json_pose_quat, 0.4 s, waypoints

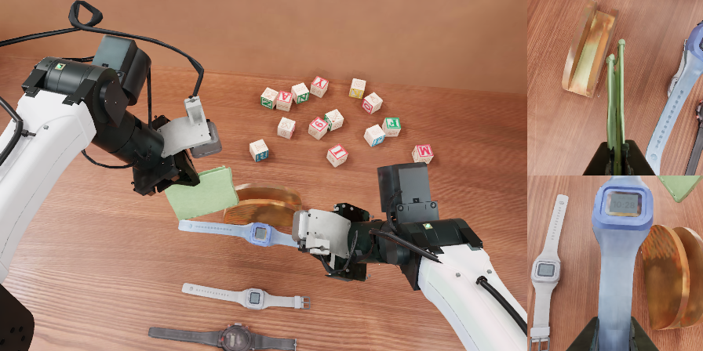R 305 -72 151, 19 70 -69, 97 -2 25, 16. L 362 112 215, 7 -52 -85, -93 -34 13, 5. Camera 40 -17 805, 50 3 -87, 10 -99 2
{"right": {"position": [0.305, -0.072, 0.151], "rotation": [0.183, -0.622, -0.676, -0.350], "gripper": 0.016}, "left": {"position": [0.362, 0.112, 0.215], "rotation": [0.205, 0.799, -0.535, 0.183], "gripper": 0.005}}

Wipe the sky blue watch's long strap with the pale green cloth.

{"right": {"rotation": [0.183, -0.622, -0.676, -0.351], "gripper": 0.000}, "left": {"position": [0.390, 0.051, 0.211], "rotation": [0.129, 0.745, -0.627, 0.188], "gripper": 0.000}}
